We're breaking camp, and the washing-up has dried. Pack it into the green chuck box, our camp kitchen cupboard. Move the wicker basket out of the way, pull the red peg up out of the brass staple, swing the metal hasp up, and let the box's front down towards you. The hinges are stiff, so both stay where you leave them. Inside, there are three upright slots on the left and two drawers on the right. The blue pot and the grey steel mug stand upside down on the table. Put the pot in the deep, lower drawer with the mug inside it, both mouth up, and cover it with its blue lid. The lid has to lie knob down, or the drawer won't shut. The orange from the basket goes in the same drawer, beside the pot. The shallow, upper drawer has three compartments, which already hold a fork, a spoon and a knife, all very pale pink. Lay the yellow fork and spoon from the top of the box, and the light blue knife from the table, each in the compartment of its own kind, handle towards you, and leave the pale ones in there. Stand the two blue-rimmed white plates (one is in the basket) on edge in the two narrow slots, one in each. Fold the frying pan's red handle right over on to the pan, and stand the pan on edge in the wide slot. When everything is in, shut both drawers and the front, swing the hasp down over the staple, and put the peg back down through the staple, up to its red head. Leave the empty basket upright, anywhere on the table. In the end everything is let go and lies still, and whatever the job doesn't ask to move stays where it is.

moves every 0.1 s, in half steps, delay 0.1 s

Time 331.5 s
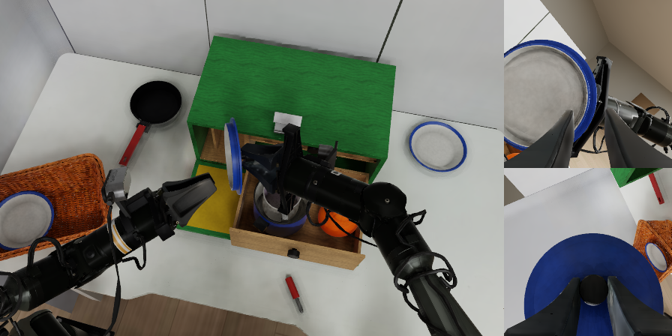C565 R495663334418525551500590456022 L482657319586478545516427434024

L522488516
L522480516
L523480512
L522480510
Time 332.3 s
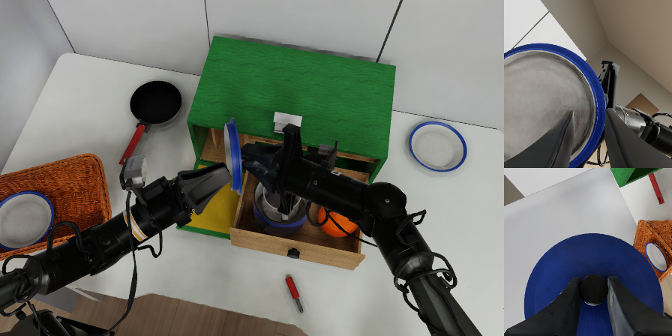C565 R495663334418525551500590456022 L488656324586478545516427433024

L520486506
L515488505
L511492502
L506492501
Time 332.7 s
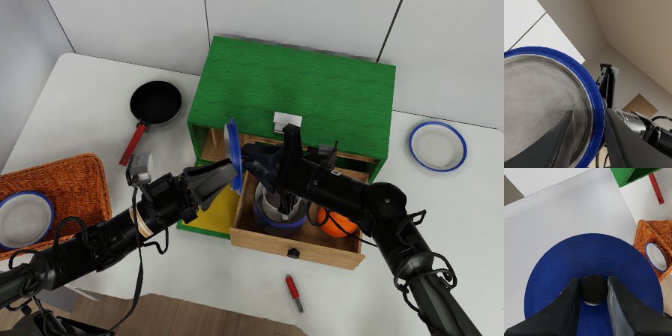C565 R495663334418525551500590456022 L490655324586477545515427433024

L506494501
L506494501
L504494499
L504494499
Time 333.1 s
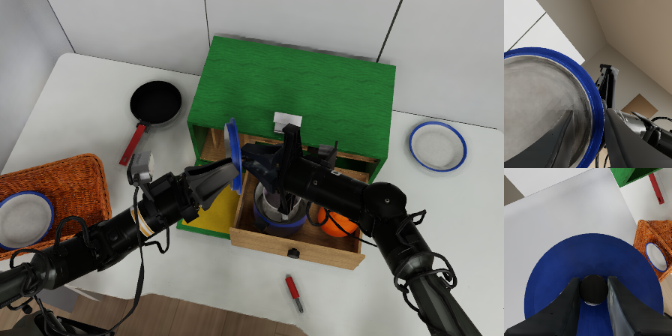C565 R495663334418525551500590456022 L490654325586477545515427433024

L502496500500500500475
L502496500500500498475
L500498500500500498488
hold
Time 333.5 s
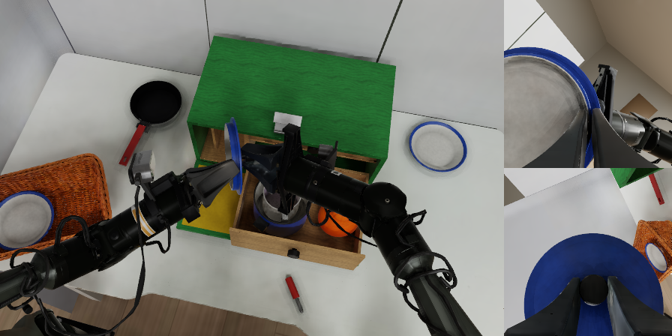C565 R495663334418525551500590456022 L491654325586477545515427433004

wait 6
R500500500498500500521
R500500500500500500521
R500500500500500500517
L498496498
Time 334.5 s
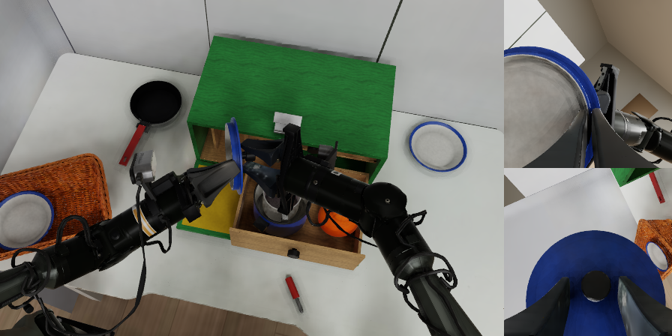C565 R495662334418525551500589455041 L491654325586477545515427433004

R526494486 L497496496
R550488473 L497496496
R569476469505502495500 L500496498
R579472475509504492500 L498496498
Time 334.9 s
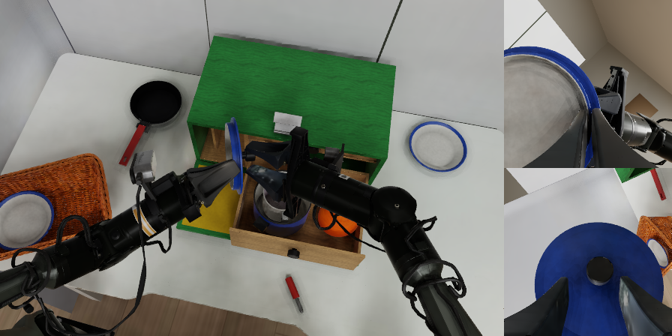C565 R499660331417524551499590457042 L491654325586477545515427433004

R556482486507504492500 L498496498
R552476493512506487500
R557468500517508482500
R558462504519510482500
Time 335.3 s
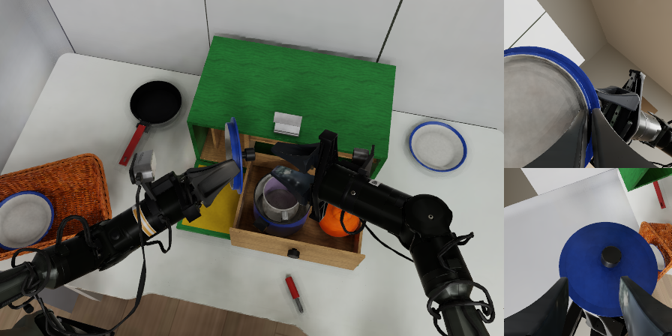C565 R508654328419524554502593462042 L491654325586477545515427433004

R565452507522512479500 L516512499501500512497
R568448504524514477500 L533524501499500525497
R560456504522512479500 L538528504500500529497
R564458503521516475500 L544534505500500537497
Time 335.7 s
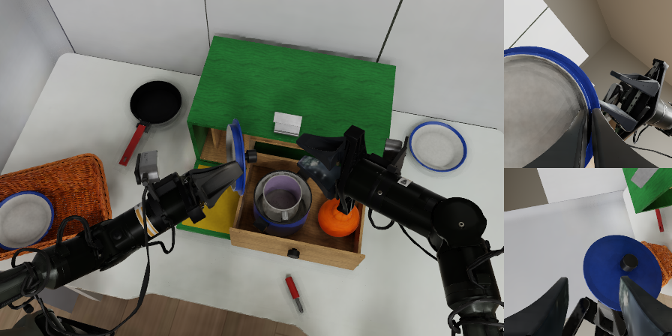C565 R518646328425525561510596474042 L493656325587482545520428433004

R570458504522518469500 L550542504498500541497
R560468504519516474500 L543538501499500535497
R564472505517518472500 L543544501498500539497
R570474504518520468500 L546546503499500543497
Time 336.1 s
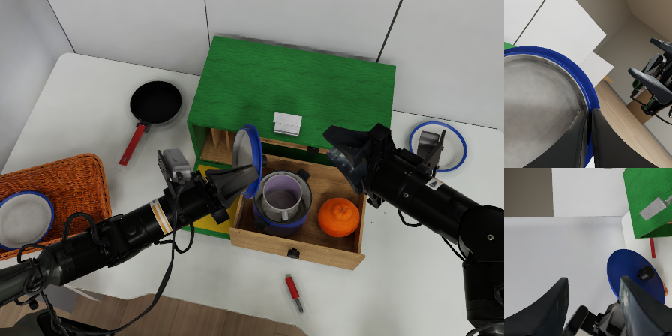C565 R526640327433527569522596483042 L499661325589499545533433434004

R583478507518524459500 L550550504498500549497
R588482510517526456500 L549556502497502552497
R587498516512526452491 L545558501497502552497
R587510523509526453491 L543558501497502552497
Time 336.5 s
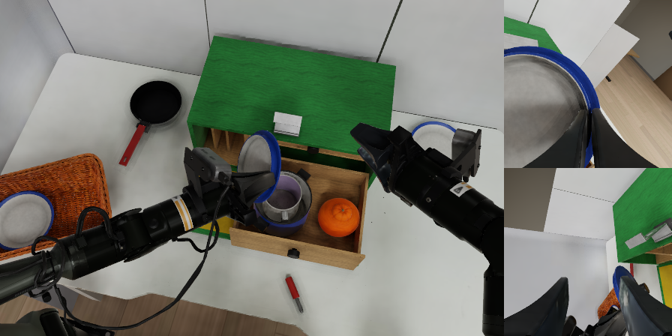C565 R536637327446533577539591488040 L506667325587521545548442434004

R587524533506524452495 L539558500499504553497
R586534539506522450500 L536556498497504554497
R579548545503518448500 L535556499497506552497
R574560550499516447500 L531556500499506551497
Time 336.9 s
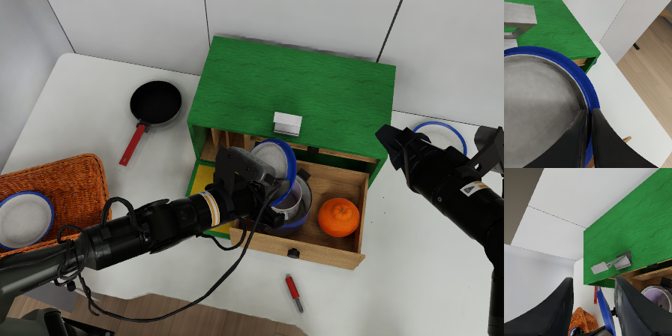C565 R547641329463543582560579485033 L512676326579544543561456434004

R568568551497512446500 L528556498497508552497
R562574550495508446500 L526558497497508552497
R559574547493504446493 L522556499495510554497
R557574545493502446493 L520556498495510552497
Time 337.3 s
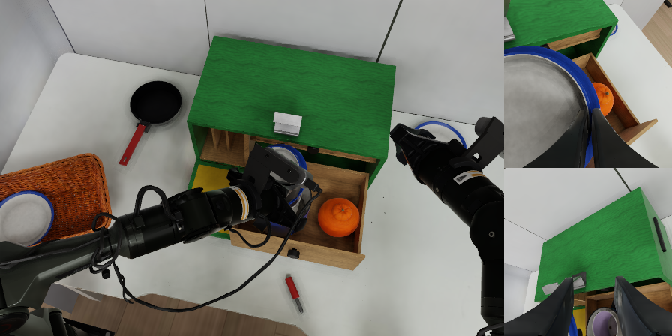C565 R556652336481553582578559480032 L517684326566565539568473432004

R558568541493500446500 L518556498495512552497
R561564536493498446500 L516556497495512552497
R566558533492498444500 L514556497493514553497
R570552530490498445500 L509554496490514551497
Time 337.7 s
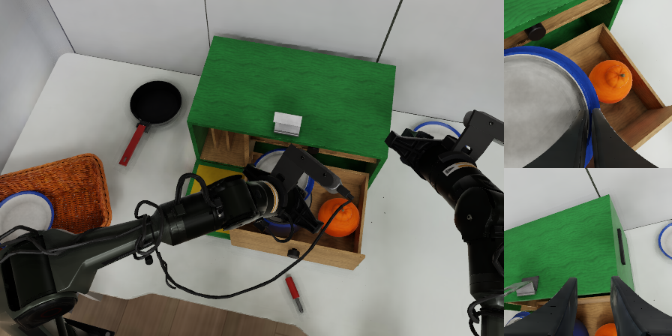C565 R563663341495561579591535479027 L521692327548581534569489428004

R575548527491498447500 L503538493493510536497
R579546524489498447500 L496522493496506521497
R581544526489498447494 L494508491498502511497
R587546525489498447494 L496502493
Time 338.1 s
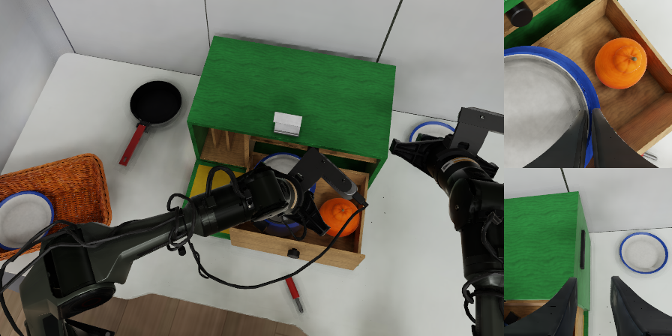C565 R573671343511566574598508479026 L522697328535589529566498425004

R587550525487496448500 L499502494
R583556525485494448500 L499502494
R575566525481490451500 L499502494
R567572527480486453500 L497504496
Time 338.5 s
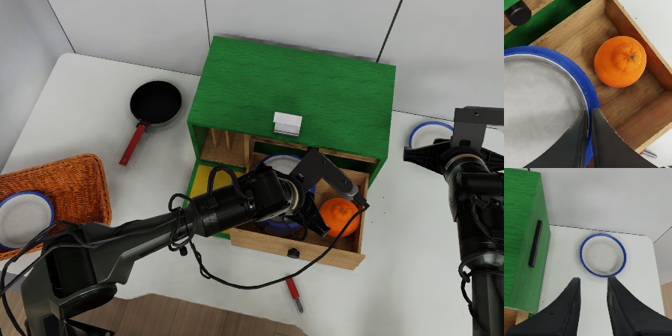C565 R585680346527567569596480482021 L522697327534589529566499425004

R555578529478482455500
R545582531479478457500
R529558522486484470500
R521560522486482472500
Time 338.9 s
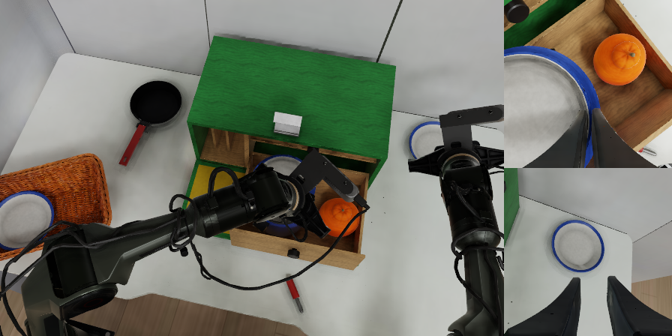C565 R593692349536569563590457495021 L522697327534590528566499425004

R517568525484478471500
R511556522487480478500
R507568523485478479500
R503574524483474477500
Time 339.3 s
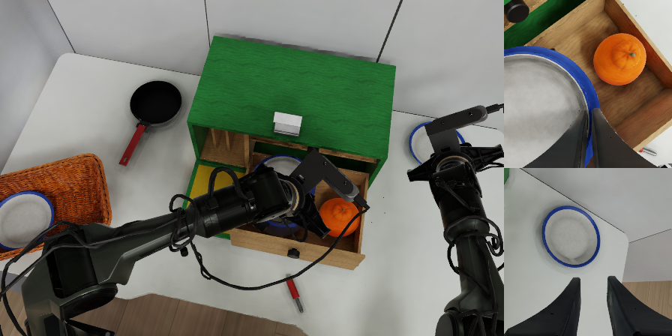C565 R596702351540569560583445507021 L522697327534590528566499425004

R500560520488476480500
R498568519484474481500
R494574522483470479500
R495584524478464474500
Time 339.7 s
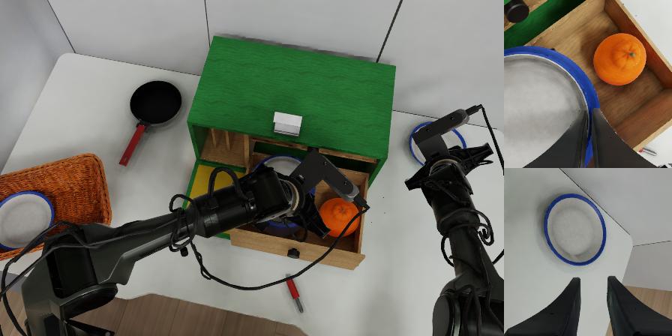C565 R598711353541570558575438522021 L522697327534590528566499425004

R494588522476462472500
R493564516484472481500
R493556514487474484500
R495550513487474486500
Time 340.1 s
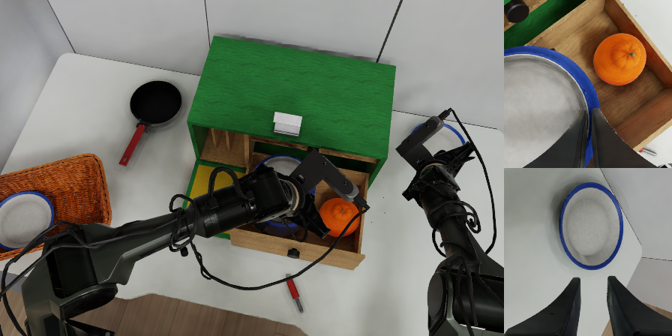C565 R598723355541572556562433540021 L522697327534590528566499425004

R494552511487474486500
R496542509490480490500
R498536509492482489500
R498532509492486491500
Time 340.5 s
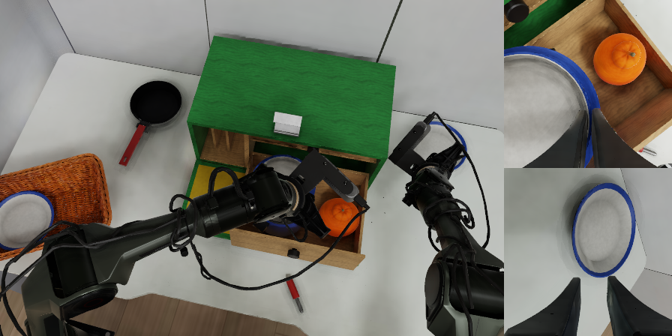C565 R598729356541572556552431551021 L522697327533590528566499425004

R497532507492486493500
R495530507495486495500
R496526509495486495500
R498526509495486495500
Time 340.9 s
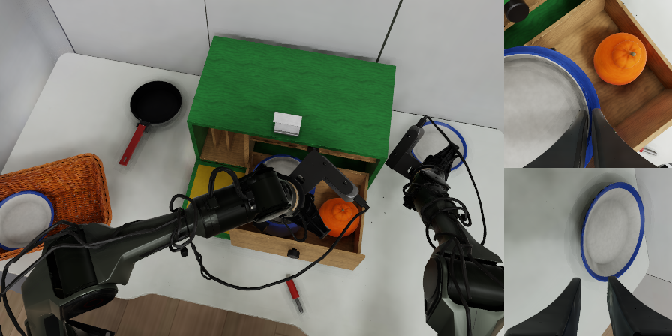C565 R599732356541573555546431557021 L521698327533590528566499425004

R497528507493488495500
R497522507495490497500
R498514509498492498500
R498506509
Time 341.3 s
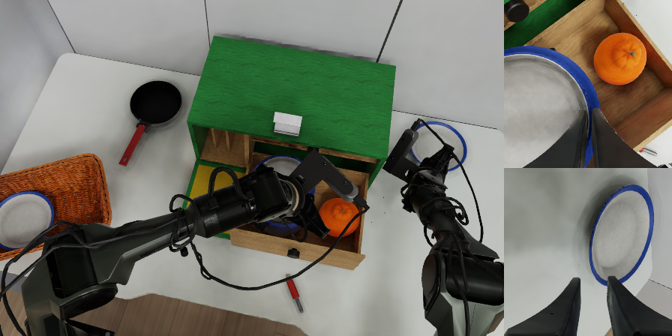C565 R598735356540574554542432561021 L521698327533590528566499425004

R498504509
R498506509
R497506507
R497504507
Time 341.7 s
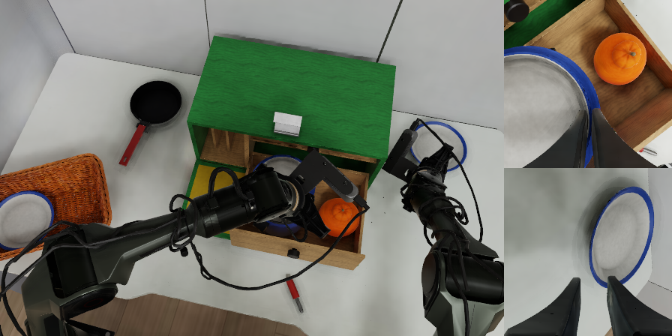C565 R598736357540573555541432561021 L521698327533590528566499425004

R499504504
hold
hold
hold
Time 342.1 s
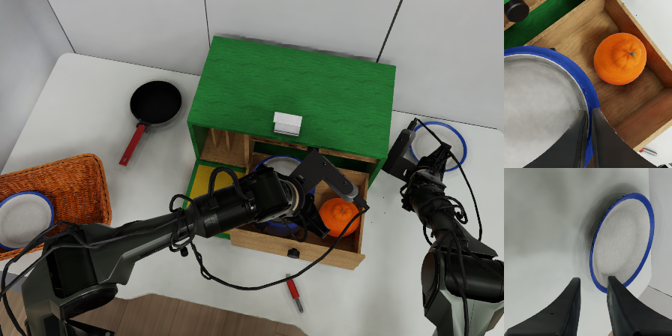C565 R598736358539573556540432562021 L521698327533590528566499425004

hold
R509516512 L504512499
R517532525 L505524497
R522542528 L507536496
R522542526 L509542496498498498497
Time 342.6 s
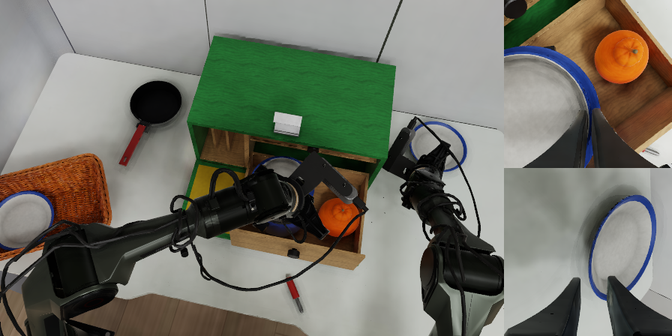C565 R599739360539573556540432562021 L521700327533590528566500425004

R519538523 L509538496
R514532519 L508532498
R511522514 L508522498
R508510507 L508518500
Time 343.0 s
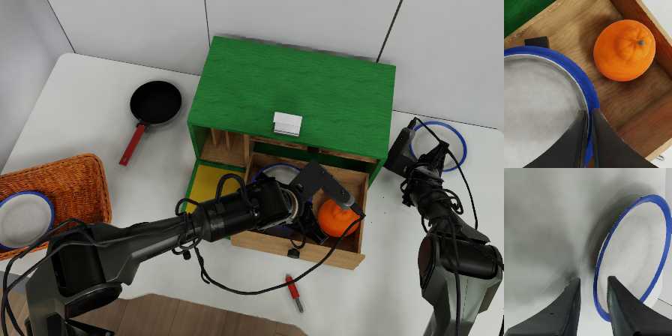C565 R602746364539574556540432562021 L521706326532591527566499425004

R505502503 L506518501
L506518501
L504518501
L504518501
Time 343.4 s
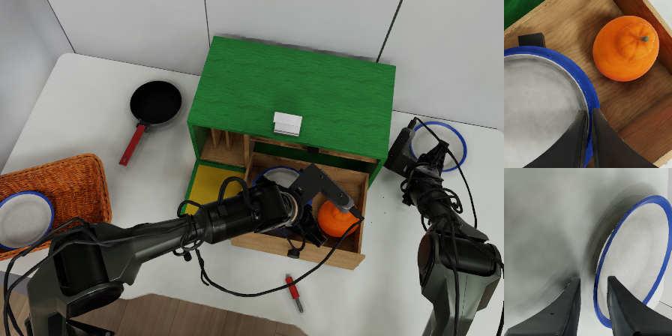C565 R602747365538573556540432562021 L522710326532591528566499425004

L504518501
L505514503
L505506503
L505502503
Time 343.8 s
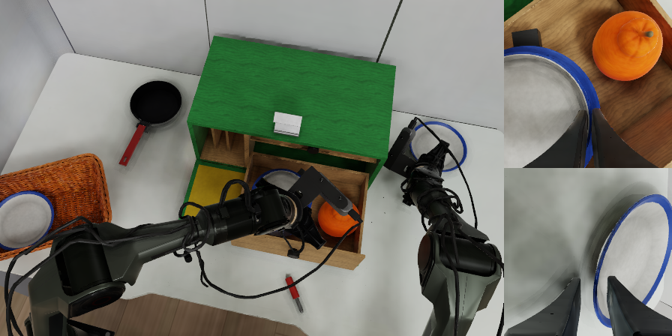C565 R602747365539573556540432562021 L522712326533590528566499425004

R500500498502500500479 L502502502
R500500498502500500479
R500502498500500500493
R497508495
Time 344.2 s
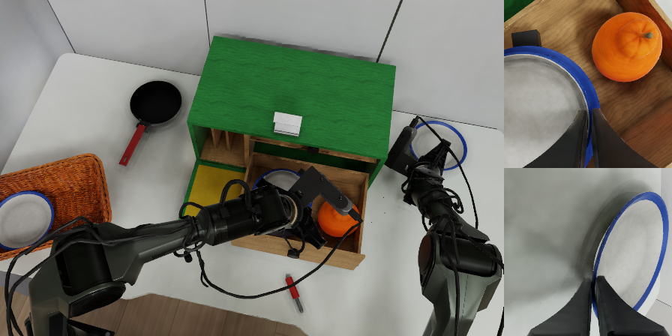C565 R603746365539572557540431560004 L522712326533590528566499425004

R497508495
R497508495
R497508495
R497506496
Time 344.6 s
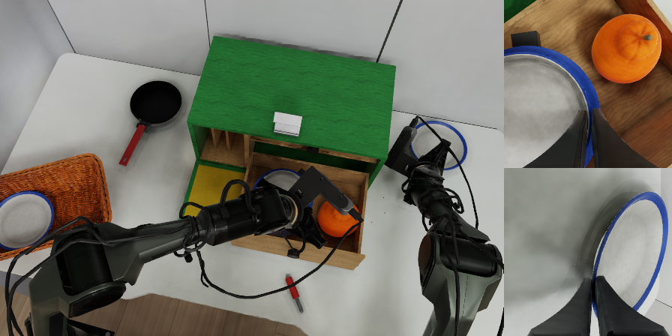C565 R603746365539572557539431561003 L522712326533590528566499425004

R497506496
R497506496
R497506496
R497506496
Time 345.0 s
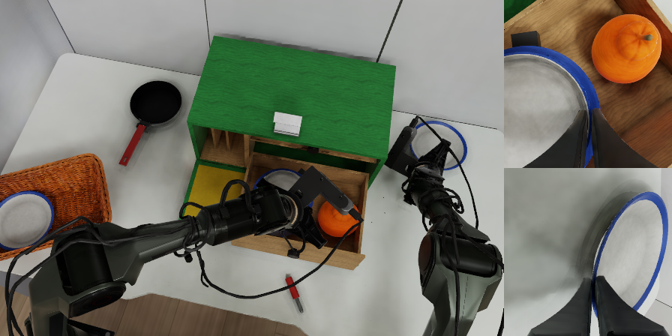C565 R603746365539572557540431561003 L522712326533590528566499425004

R497506496
R499506496
R499506496
R499506496
R499506496
R499506496
R500504498
R500504498
R500504498
R500504498
R500504498
hold
R500504498
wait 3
L500500500500500500515
L500500500500500500515
L500500500500500500511
hold
L497470496
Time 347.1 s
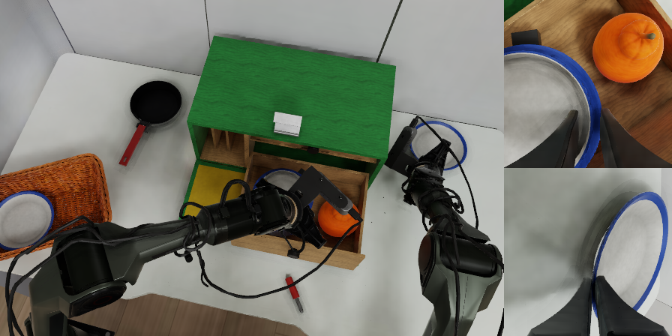C565 R603746365539572557540431561003 L522712326533590528567499425017

L494442493
L496428489499504494500
L502422481498508488500
L514446468493516477500
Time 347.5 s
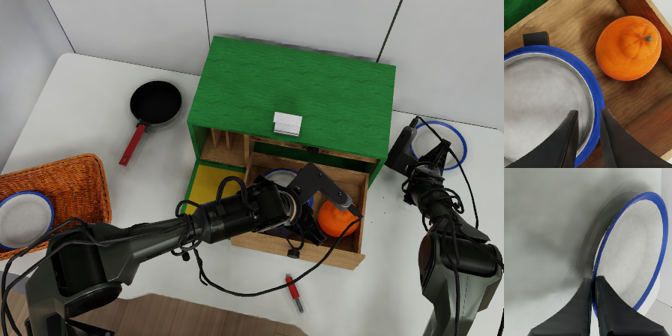C565 R603746365539572557540431561003 L521707326533590528567499426017

L522468459488520470500
L525486446485522460495
L528492437487522456495
L524492428492518451500
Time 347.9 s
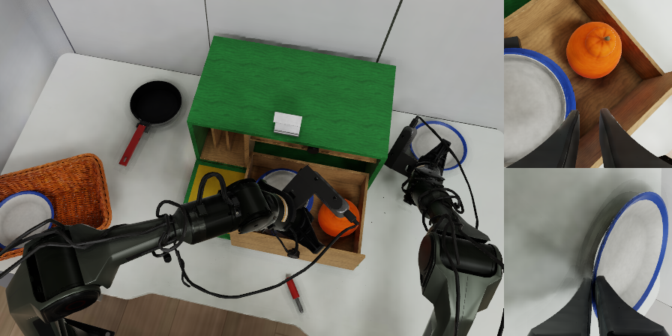C565 R603746365539573557540431561003 L523705318551585516556481420013

L522490422496514450500
L514500421503504454500
L509510425508498460500
L489524439513488473494
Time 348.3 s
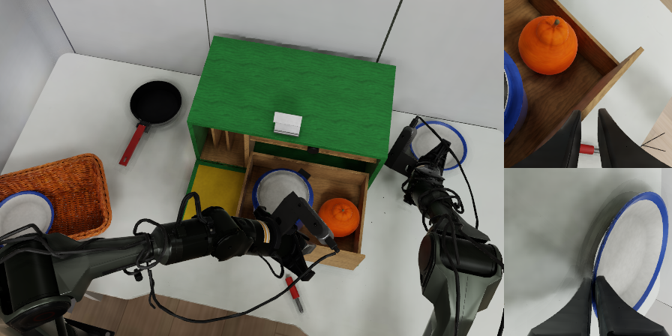C565 R603746365539573557540431561003 L524707307568573511548468418013

L473536457519480484494
L477524476516480490500
L467524491518478500500
L461522500520476506500
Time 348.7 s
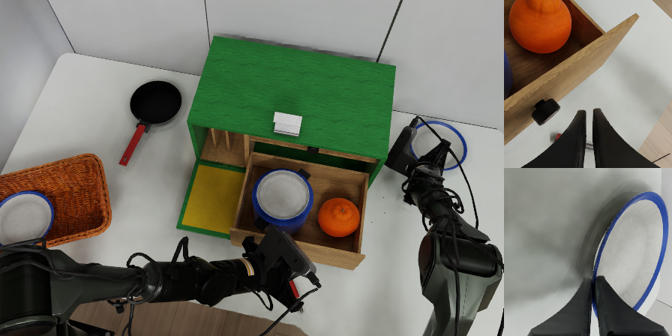C565 R603746365539573557540431561003 L520715299572566523552471420005

L459524500518478508500
L463522508519478510500
L470516512517478511500
L476516513517480511500
